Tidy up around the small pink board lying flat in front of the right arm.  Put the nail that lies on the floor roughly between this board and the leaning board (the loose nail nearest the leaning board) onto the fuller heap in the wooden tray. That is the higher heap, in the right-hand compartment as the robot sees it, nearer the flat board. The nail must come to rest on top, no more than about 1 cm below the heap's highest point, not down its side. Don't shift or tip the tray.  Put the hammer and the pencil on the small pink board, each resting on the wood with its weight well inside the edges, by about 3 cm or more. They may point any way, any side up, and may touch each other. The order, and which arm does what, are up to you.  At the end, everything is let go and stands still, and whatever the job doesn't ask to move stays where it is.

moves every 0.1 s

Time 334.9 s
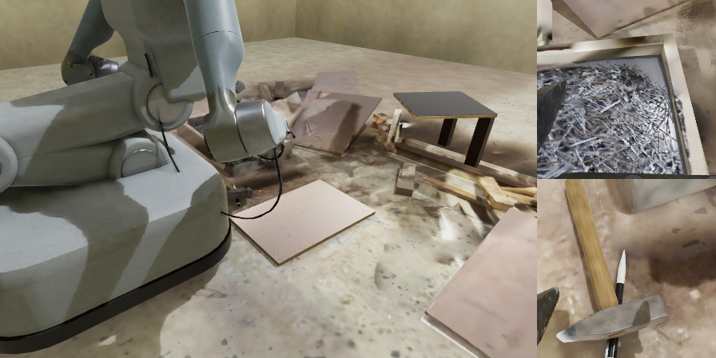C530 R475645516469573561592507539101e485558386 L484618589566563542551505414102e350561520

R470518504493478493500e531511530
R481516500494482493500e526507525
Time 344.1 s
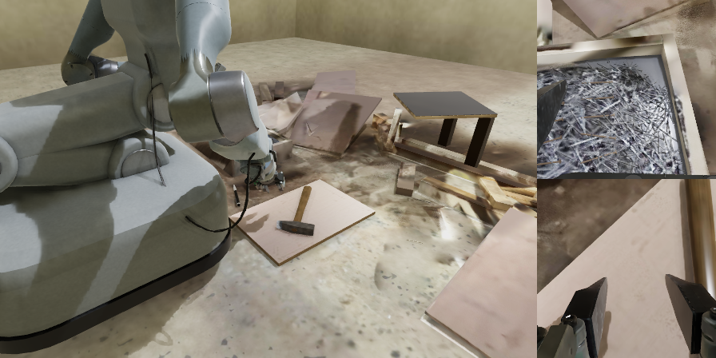C530 R502651487519578560598487486041e476542368 L484618589566563542551505414102e350561520

R468505523500491504500
R479504516500494502500
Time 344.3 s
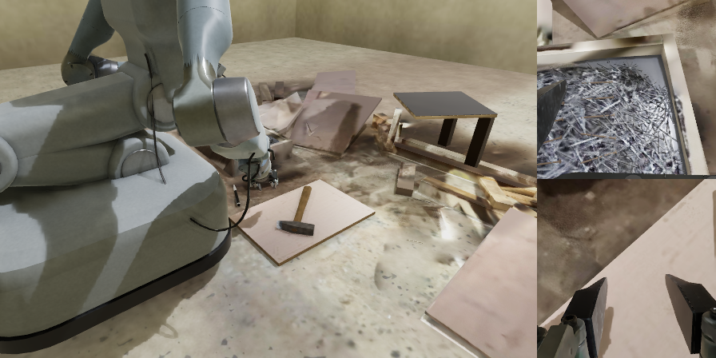C530 R498652490515578560599489490041e477543369 L484618589566563542551505414102e350561520

R480505516500494502500
R474507519500492503500
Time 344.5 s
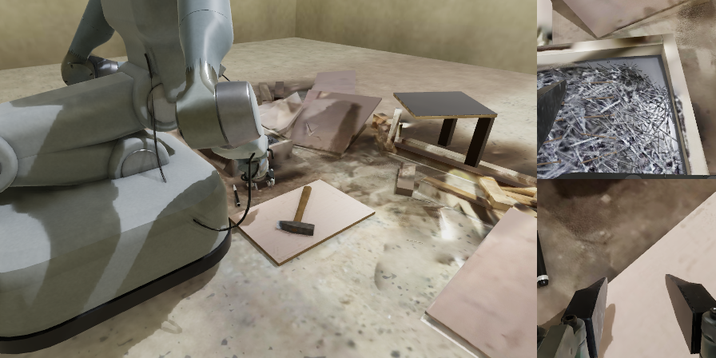C530 R493653494510578561599491496041e477546371 L484618589566563542551505414102e350561520

R469506523500491503500
R479505515500494502500
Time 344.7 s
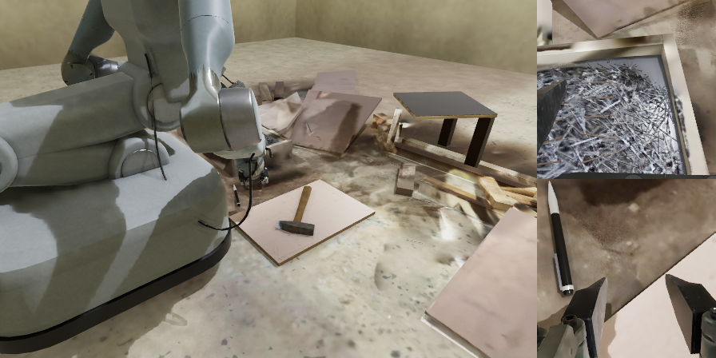C530 R488654497506579562600492501041e478548373 L484618589566563542551505414102e350561520

R479504516500494502500
R476506518500493502500
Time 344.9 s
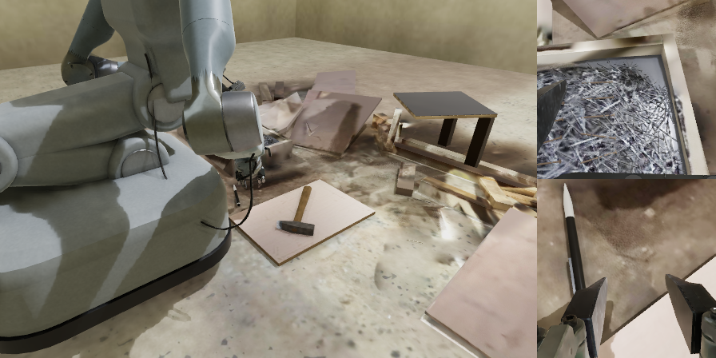C530 R485655500502579562600493505041e478550375 L484618589566563542551505414102e350561520

R474505520500493503500
R479505516500494503500
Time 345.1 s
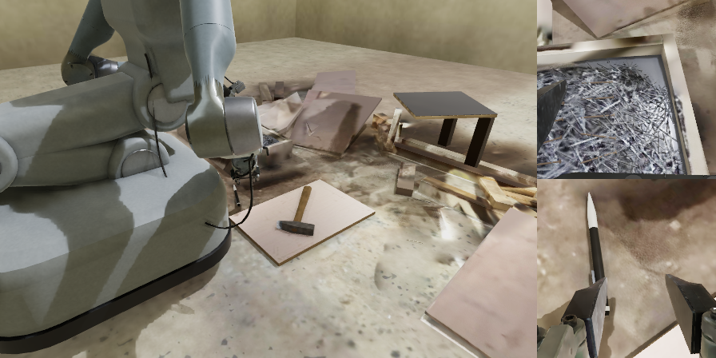C530 R478656505496579562599496511041e478553378 L484618589566563542551505414102e350561520

R489503509500496501500
R490503507500497501500
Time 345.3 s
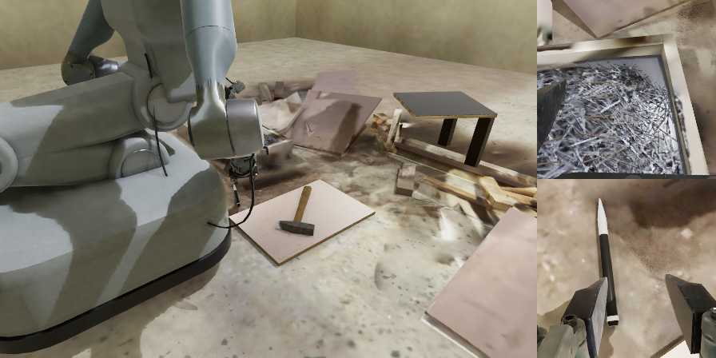C530 R476656506494578562599497513041e479554380 L484618589566563542551505414102e350561520

R489504507499497501500
R489503509500497501500
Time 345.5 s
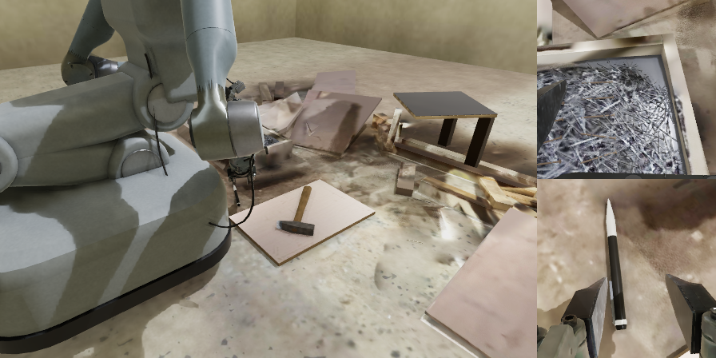C530 R474657508492579561599498515041e479555381 L484618589566563542551505414102e350561520

R491502508500497501500
R492502506
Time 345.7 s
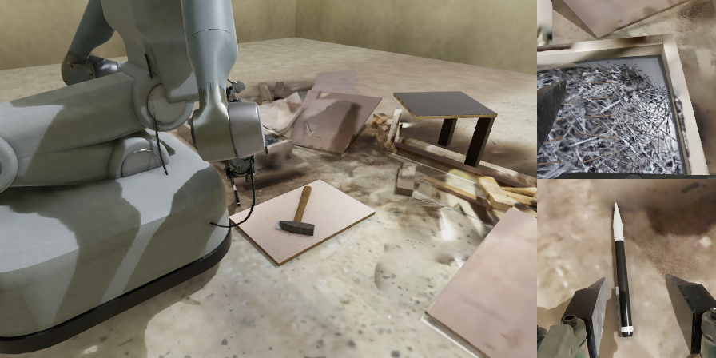C530 R473657509491578561599498517041e479556382 L484618589566563542551505414102e350561520

R493502506500498500500
R493502505
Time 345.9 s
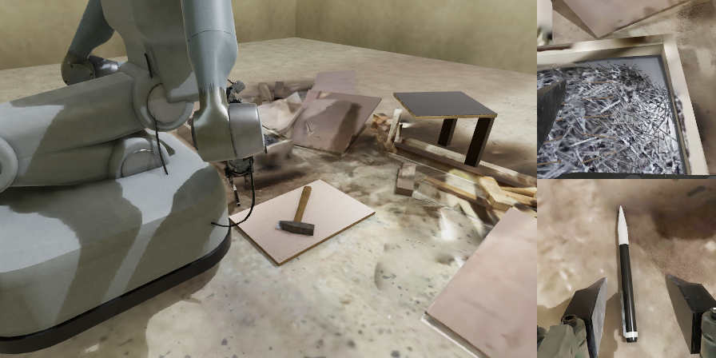C530 R471657510490578561598498518041e479557383 L484618589566563542551505414102e350561520

R493502505500498501500
R493502505
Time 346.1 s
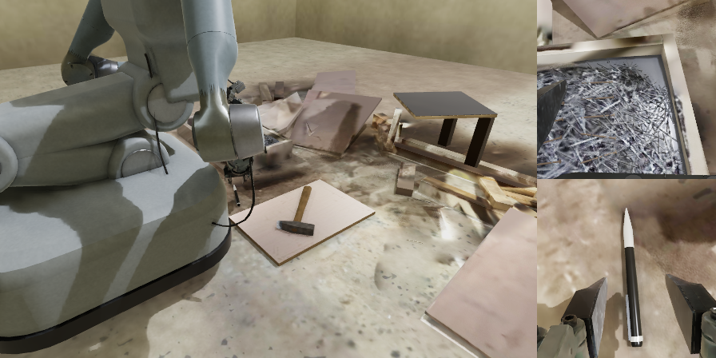C530 R470657511489578561598499519041e479557383 L484618589566563542551505414102e350561520

R497501503
R498501501
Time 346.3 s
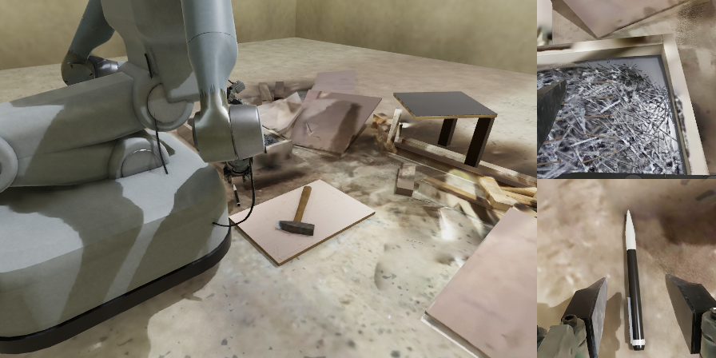C530 R470657511488578561598499519041e479558384 L484618589566563542551505414102e350561520

hold
hold
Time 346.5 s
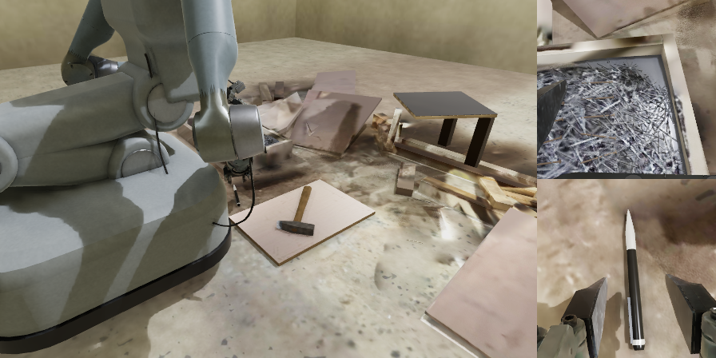C530 R470657511488578561598499519041e479558384 L484618589566563542551505414102e350561520

R498509505498499499484
R498518510497499499484
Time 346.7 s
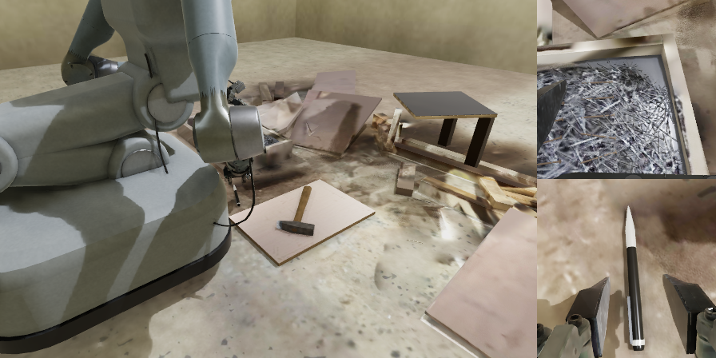C530 R469660512489579560598499520033e479559386 L484618589566563542551505414102e350561520

R497523514496499500488
R498525513496500499500
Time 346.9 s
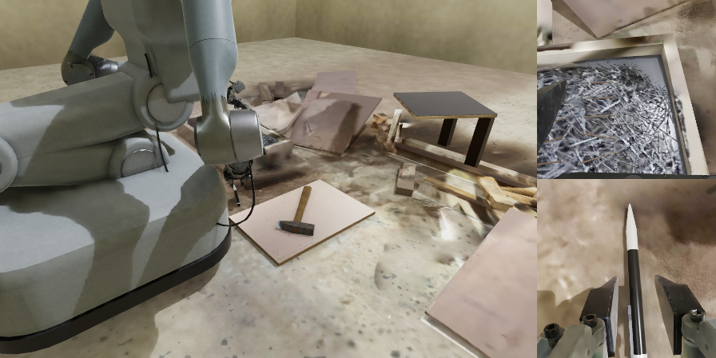C530 R469664515489581558598499520026e478562390 L484618589566563542551505414102e350561520

R499517509
R498515506498500499500
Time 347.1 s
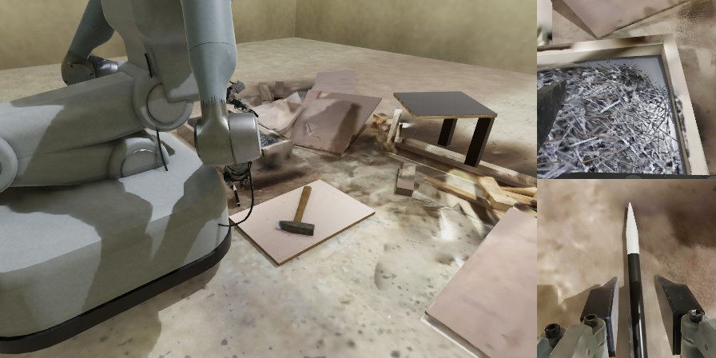C530 R469667516489582557598499520025e477564393 L484618589566563542551505414102e350561520

R500515506497500499500
R499510507
